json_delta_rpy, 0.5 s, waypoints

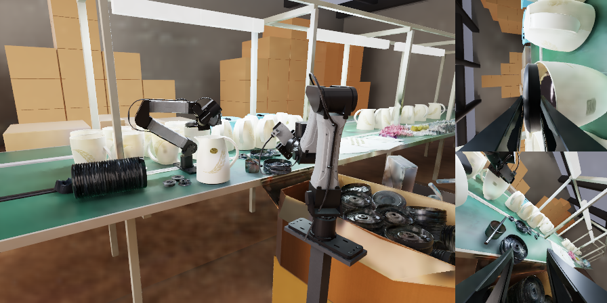R 220 -42 191, 43 90 -1, 65 -30 70, 52. L 166 517 214, 45 86 -22, -1 -24 -97, 26. Camera -612 -791 418, 57 78 -24, 81 -59 0

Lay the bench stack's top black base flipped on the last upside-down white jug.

{"right": {"position": {"x": 0.1, "y": 0.1, "z": 0.3}, "grip": 0.54}, "left": {"position": {"x": 16.2, "y": -12.8, "z": 5.3}, "rotation": {"roll": -0.2, "pitch": -0.4, "yaw": -5.6}, "grip": 0.32}}
